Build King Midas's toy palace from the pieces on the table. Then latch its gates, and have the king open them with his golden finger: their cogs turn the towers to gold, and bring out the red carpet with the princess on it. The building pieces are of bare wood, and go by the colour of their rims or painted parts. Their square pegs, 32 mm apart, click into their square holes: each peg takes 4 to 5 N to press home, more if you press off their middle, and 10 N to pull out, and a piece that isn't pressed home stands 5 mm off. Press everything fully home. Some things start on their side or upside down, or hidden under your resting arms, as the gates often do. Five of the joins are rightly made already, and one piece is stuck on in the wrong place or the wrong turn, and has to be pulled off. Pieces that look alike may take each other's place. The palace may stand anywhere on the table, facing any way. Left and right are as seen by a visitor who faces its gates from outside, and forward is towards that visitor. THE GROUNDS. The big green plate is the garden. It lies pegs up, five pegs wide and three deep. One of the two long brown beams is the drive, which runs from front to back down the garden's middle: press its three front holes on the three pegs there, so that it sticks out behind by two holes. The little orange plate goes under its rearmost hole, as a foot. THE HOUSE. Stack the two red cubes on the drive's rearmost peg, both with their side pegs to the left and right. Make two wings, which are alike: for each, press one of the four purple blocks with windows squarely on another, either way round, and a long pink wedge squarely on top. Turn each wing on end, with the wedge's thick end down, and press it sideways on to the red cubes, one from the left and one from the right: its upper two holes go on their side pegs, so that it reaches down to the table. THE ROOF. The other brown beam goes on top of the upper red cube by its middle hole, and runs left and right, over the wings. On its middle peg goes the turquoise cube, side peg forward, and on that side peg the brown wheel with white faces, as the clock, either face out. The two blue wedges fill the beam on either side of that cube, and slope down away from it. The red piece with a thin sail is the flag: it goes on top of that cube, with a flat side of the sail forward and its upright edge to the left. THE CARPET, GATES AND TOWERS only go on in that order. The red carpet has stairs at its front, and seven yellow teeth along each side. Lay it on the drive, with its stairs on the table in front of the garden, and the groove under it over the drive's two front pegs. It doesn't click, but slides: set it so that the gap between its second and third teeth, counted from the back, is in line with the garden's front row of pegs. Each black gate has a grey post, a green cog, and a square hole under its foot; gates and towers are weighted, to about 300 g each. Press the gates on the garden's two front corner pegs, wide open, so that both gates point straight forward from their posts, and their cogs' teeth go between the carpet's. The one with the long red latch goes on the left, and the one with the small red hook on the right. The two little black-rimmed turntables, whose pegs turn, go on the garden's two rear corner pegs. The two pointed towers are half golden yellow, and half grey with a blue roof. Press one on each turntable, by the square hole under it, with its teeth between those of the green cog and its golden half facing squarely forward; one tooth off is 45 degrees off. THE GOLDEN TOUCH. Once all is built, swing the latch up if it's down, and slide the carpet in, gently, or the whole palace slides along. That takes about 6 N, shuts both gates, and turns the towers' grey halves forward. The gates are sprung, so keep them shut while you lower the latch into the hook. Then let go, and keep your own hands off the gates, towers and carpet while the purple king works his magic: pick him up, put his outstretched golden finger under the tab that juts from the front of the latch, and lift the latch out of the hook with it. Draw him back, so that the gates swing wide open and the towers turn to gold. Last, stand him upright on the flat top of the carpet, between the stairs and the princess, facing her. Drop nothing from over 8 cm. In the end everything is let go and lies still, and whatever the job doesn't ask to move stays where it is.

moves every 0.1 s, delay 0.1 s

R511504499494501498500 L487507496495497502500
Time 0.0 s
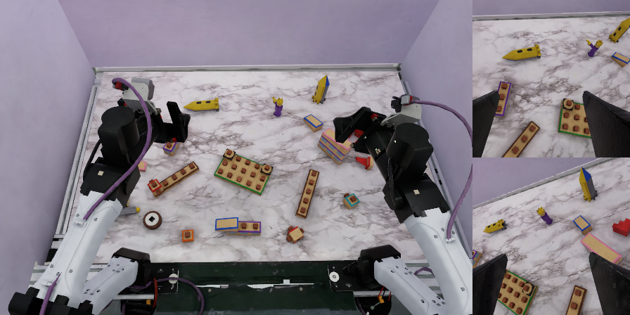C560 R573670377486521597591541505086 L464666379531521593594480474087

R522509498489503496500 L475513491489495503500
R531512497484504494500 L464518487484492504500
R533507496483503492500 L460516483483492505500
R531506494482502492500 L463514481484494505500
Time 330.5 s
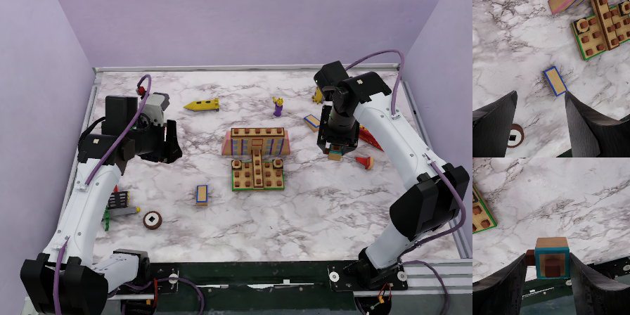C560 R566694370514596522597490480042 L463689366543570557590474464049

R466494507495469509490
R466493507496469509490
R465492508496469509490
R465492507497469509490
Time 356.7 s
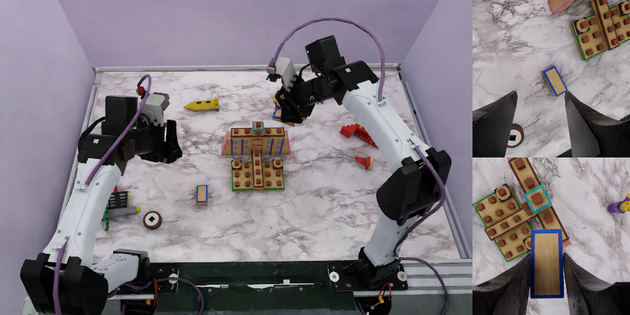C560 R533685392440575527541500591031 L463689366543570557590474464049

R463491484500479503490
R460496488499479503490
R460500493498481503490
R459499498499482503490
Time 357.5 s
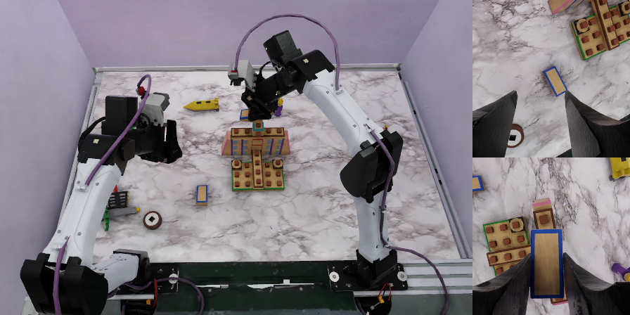C560 R509690396433573509513499599031 L463689366543570557590474464049

R473506491498487503490
R476504490498488503490
R480500489498490503490
R486501488498491503490
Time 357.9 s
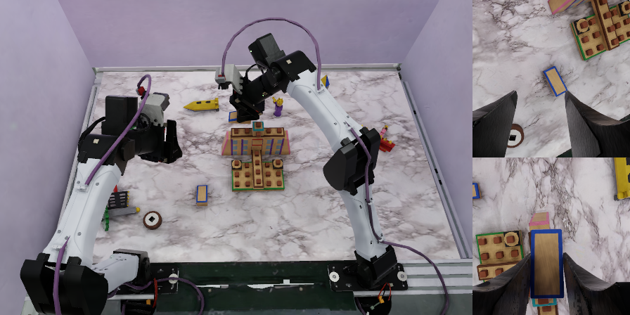C560 R502695398432573504505500600031 L463689366543570557590474464049

R493502486497492503490
R496501487498493503490
R496502487498494503490
R497496490500495504490
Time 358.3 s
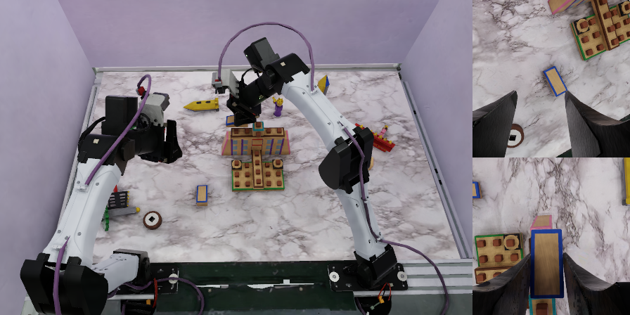C560 R501700397433574499502503600031 L463689366543570557590474464049

R498488491502495505490
R499482492503495506490
R499482492503495506490
R498482491502495505490
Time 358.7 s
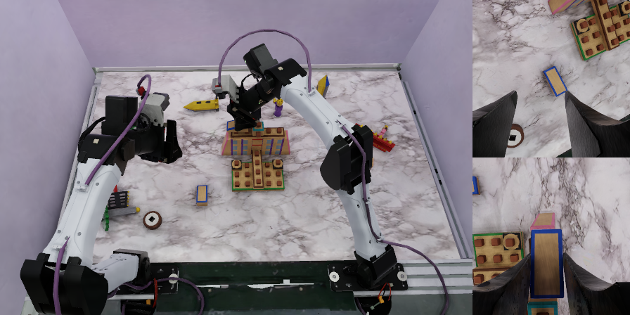C560 R501704397433574498501504600031 L463689366543570557590474464049

R498482491502496505490
R498482491501496504490
R498481491501496504490
R498482491501496504490
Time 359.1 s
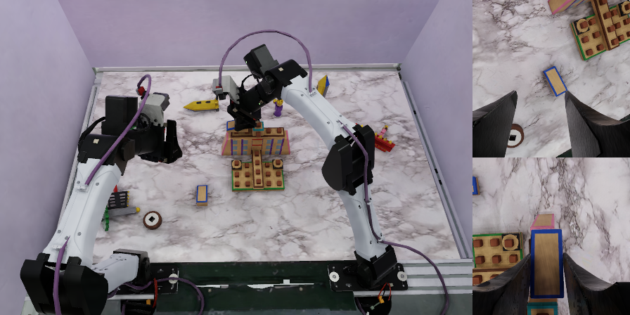C560 R501704397433574498500503600031 L463689366543570557590474464049

R498481491501496504490
R498482491501496504490
R498482491501496504490
R498482491501496504490
R498482491501496504490
R498482491501496504490
R499482491500497504490
R499483492500498503490
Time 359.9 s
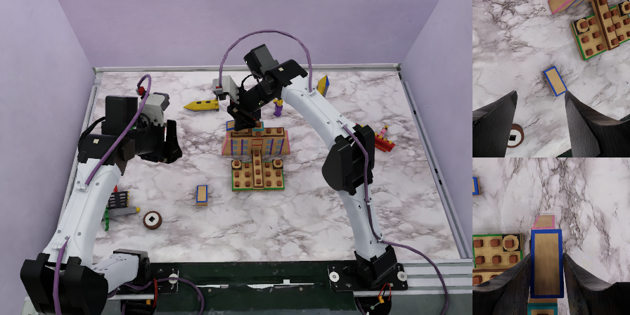C560 R501704396432573498499502600031 L463689366543570557590474464049

R500486493
R501491495
R501494495
R501494496
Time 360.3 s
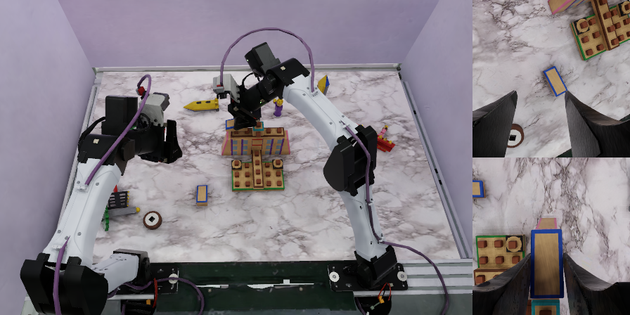C560 R500701396430572497498502600031 L463689366543570557590474464049

R501494496
R501494496
R501494496
R501494496
R501494496
R501494496
R500494498
R500494499
R500496500
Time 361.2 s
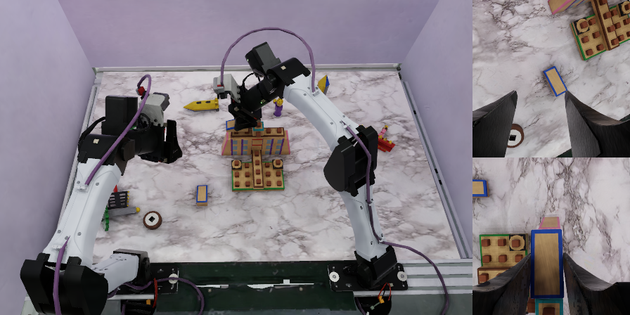C560 R501701395431572496497503600031 L463689366543570557590474464049

R500497500
R499496500
R499496500
R502499501502500500490
R505500501
R506501502502500499490
R507503504
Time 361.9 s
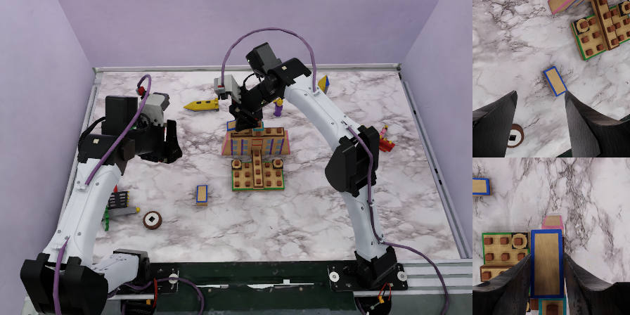C560 R502700393431572496497503600031 L463689366543570557590474464049

R507505507503500498490
R509507507503501498490
R508506508503501499490
R507507507504502499490
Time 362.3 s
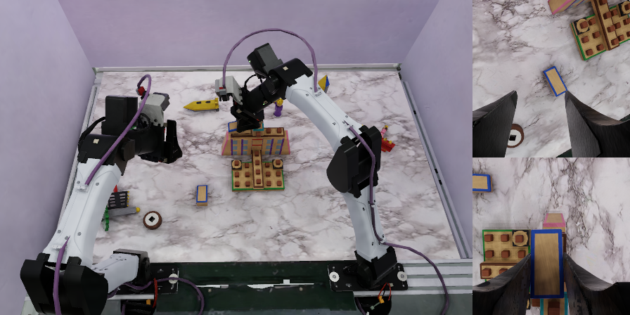C560 R503701393431573495496503600031 L463689366543570557590474464049

R504504509504502500490
R503502509505502500490
R501500511505502500490
R502502510504502500490
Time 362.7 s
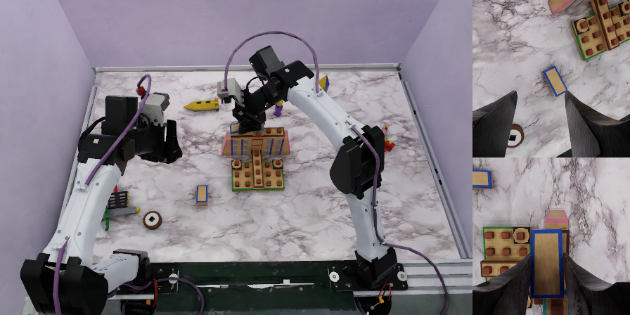C560 R504702392431573495496502600031 L463689366543570557590474464049

R502503510503502500490
R502503509503502499490
R503503509503502499490
R503503509503502499490
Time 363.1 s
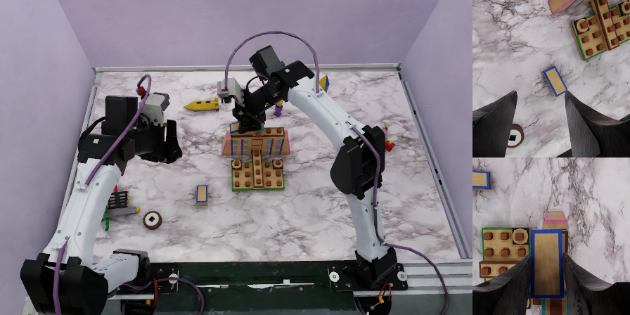C560 R503701393431572496496501600031 L463689366543570557590474464049

R503503509503502499490
R503503509503502499490
R503503509503502499490
R503503508502502499490
R503503507
R502502504
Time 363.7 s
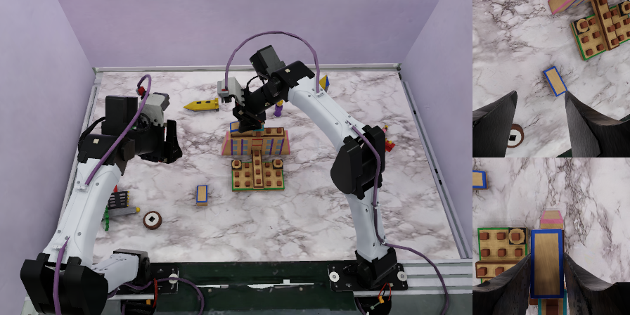C560 R504702394431572498496500600031 L463689366543570557590474464049

R501502503
R500502502
R500502502
R500502502
R500502502
R500502502
R500502502
R500502502
R500502502
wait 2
R500502502
R500502502
R500502502
R500502502
R499502502
R499502502
R499502502
R499502502
R499502502
R499502502
R499502502
R499502501
